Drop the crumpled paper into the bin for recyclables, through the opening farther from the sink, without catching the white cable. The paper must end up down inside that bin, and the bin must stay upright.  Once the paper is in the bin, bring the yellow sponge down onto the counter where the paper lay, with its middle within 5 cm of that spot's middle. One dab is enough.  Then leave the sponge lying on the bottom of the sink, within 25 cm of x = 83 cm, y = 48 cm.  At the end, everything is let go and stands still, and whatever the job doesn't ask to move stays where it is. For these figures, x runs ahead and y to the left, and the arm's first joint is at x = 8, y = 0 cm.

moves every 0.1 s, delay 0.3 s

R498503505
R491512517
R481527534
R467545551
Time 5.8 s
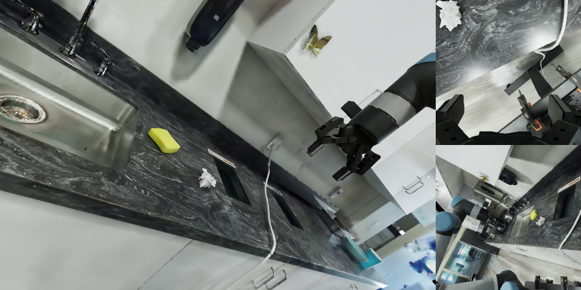C516 R585502355499600499599500487085

R454566564
R441586571
R451574555
R445586551
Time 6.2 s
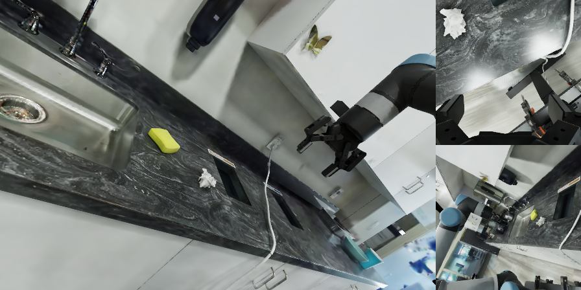C516 R580508364499600499599501487085

R441595544
R437606539500500499500
R449586527
R452585519
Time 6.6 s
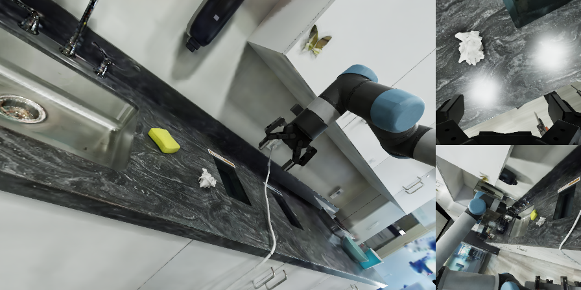C516 R567527379499600500599501487085

R459576511
R468563506
R478546502
R487530500
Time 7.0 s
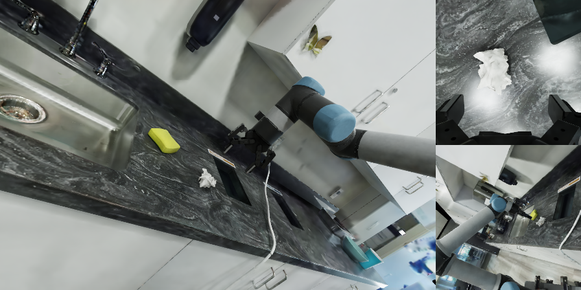C516 R554548387500600500599500487085

R494518498
R498510497
R499507497
R500505497
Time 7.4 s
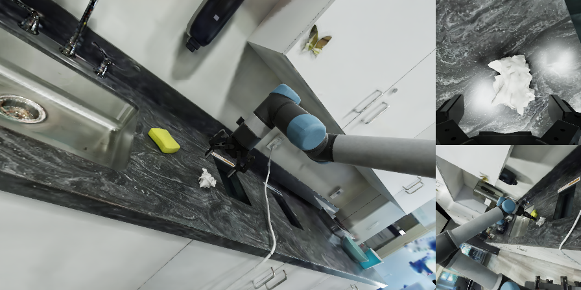C516 R548558388500600500599500487085

R500504497
R501503498
R501501499
hold
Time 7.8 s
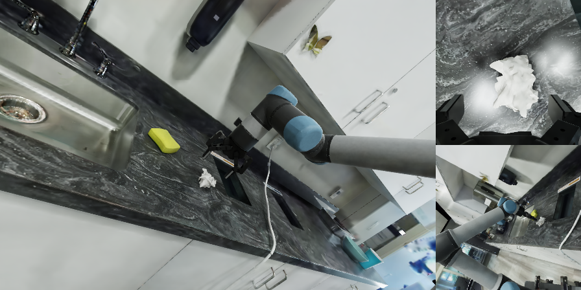C516 R548559388500600500599500487085

hold
hold
R502513501500497500500
R507537503500493500500
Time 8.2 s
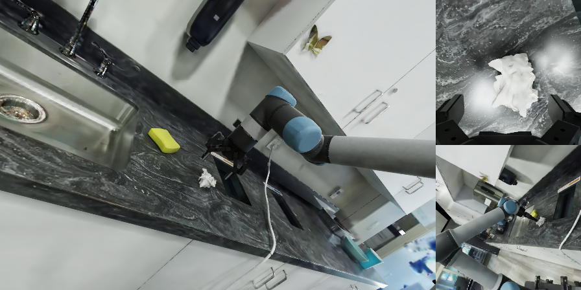C516 R548560388500600500599500487085

R510550503500491500500
R509544503500492500500
R507532502500494500500
R505518501500497500500
R503509501
R502504501
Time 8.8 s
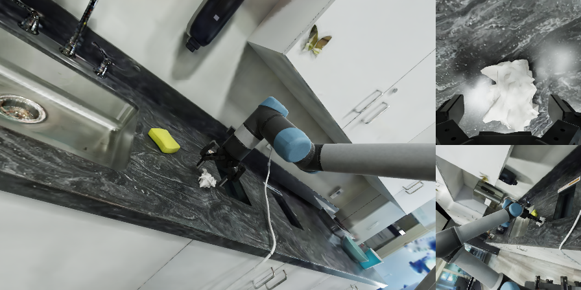C516 R550570388500600499600500494085

R501502501
hold
hold
hold
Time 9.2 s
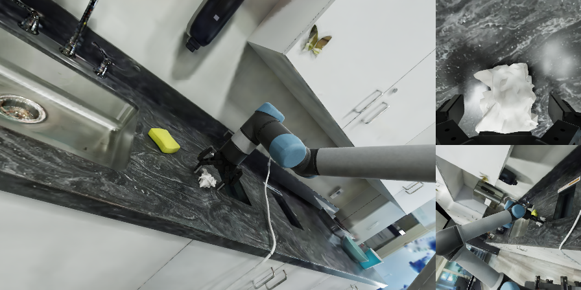C516 R551572388500600499600500495085

hold
R500499500500500500460
R500500500500500500460
R500499500500500500460
hold
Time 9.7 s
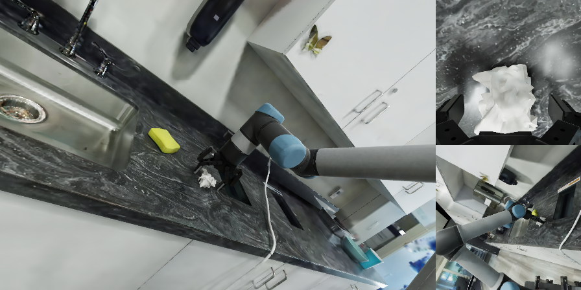C516 R551572388500600499600500495085

R500499500500500500460
R500499500500500500460
R500499500500500500460
R500498500500500500460
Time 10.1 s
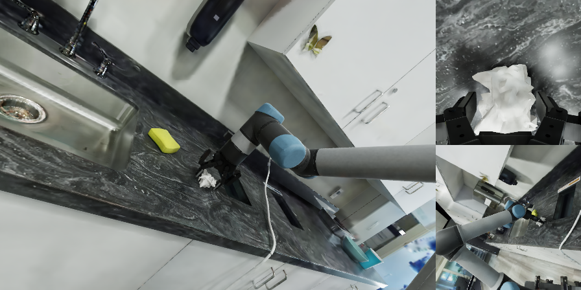C516 R551572388500600499600500495047

R500498500500500500460
hold
R499492500
R499487501
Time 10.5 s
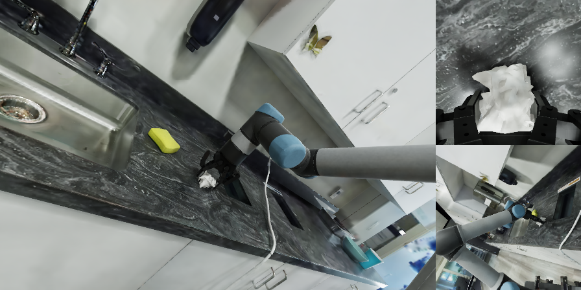C516 R551572388500600499600500495048

R499481501
R499478501
R499480501
R499479501
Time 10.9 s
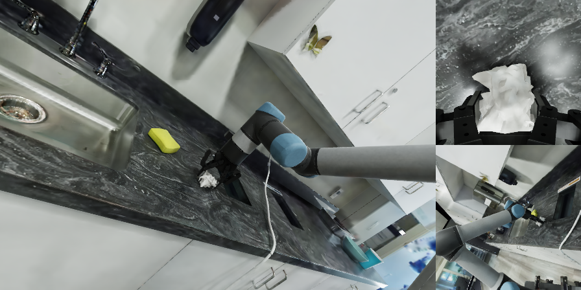C516 R551571388500600499600499495048

R499478501
R499476501
R499475500
R499477500
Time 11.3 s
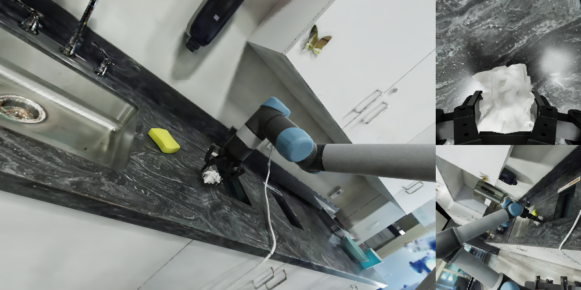C516 R551566388500600499600499495048

R499483500
R499489501
R499494501
R499497501
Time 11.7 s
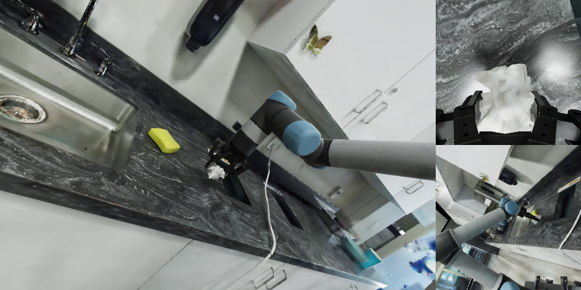C516 R551560388500600499600499495048

R499498501
hold
hold
R502499505
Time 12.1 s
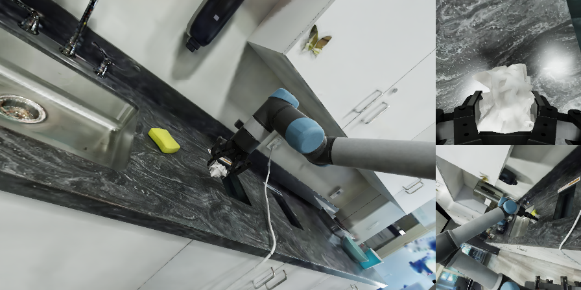C516 R551559388500600499600500495048

R508498516501498500490
R519496535501497500490
R534494557500495500490
R552493579500493500490
R572491597499491500490
R562494580499493500490
R580494589499492500490
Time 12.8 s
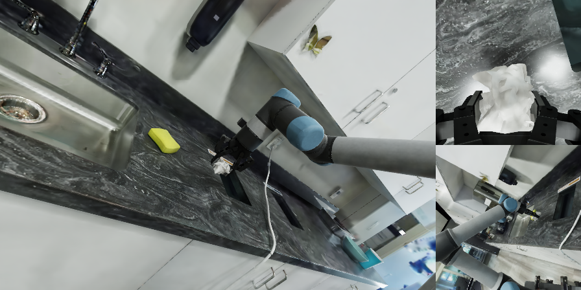C516 R556557398500600500600500498048

R599493595499491500490
R583496576499492500490
R606495584499491500490
R581498560499493500490
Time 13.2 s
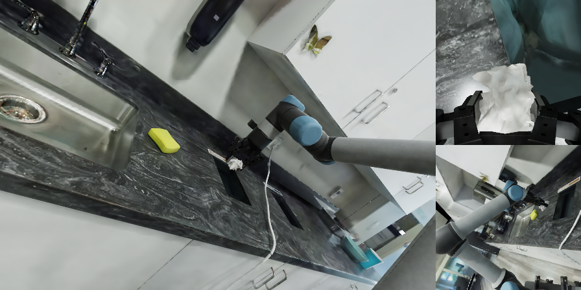C516 R573554419500600500600500505048

R606497568499491500490
R631497571500490500490
R611499557500492500490
R633499557500491500490
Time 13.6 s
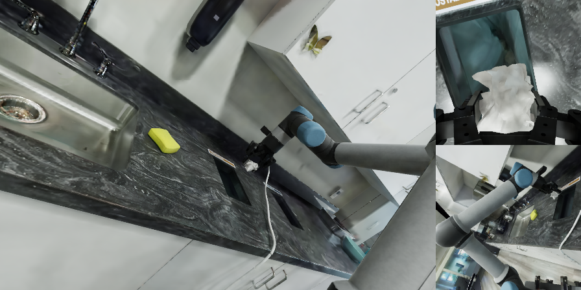C516 R595552438500600500599500512048

R601501539499493500490
R621501538499492500490
R637501534499491500490
R613502525499493501490
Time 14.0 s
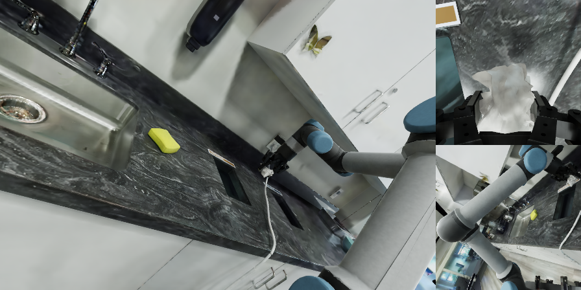C516 R624551453500600501598499519048

R624502520499492501490
R625503513499492501490
R624503508499493500490
R613504503499493500490
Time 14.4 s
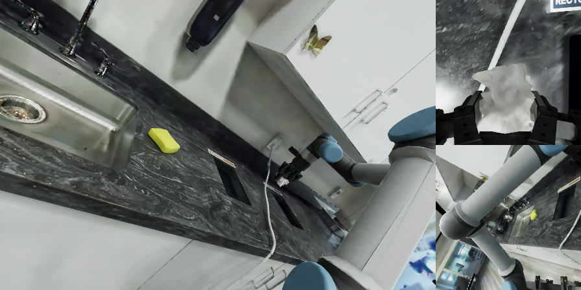C516 R653550461500600501597500525048

R588504500499495500490
R559505498499497500490
R535505498
R518506498
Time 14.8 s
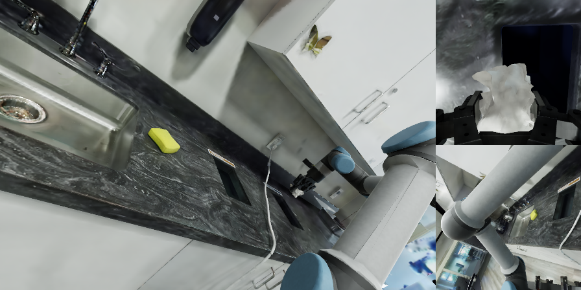C516 R681550463500600500595500531048

R509506499
R504506499
R502505499
R502505499
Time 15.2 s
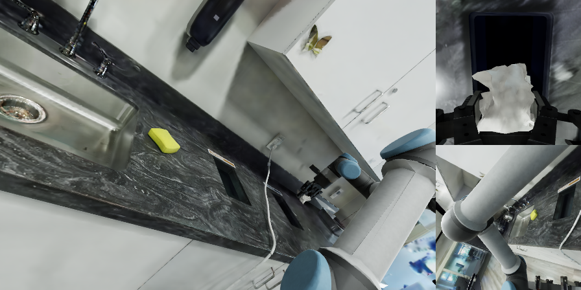C516 R689549462501600500595499532048

R501504499
R500502500
hold
hold
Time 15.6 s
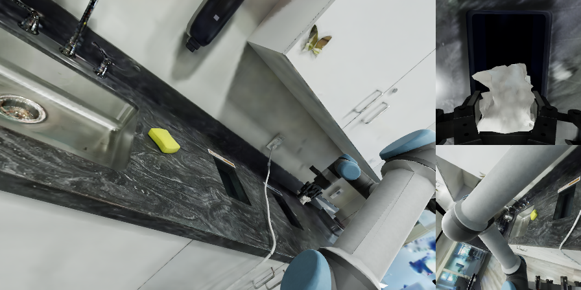C516 R689551462500600500595500532048

hold
R499499500500500500537
R499499500500500500537
R500498500500500500537
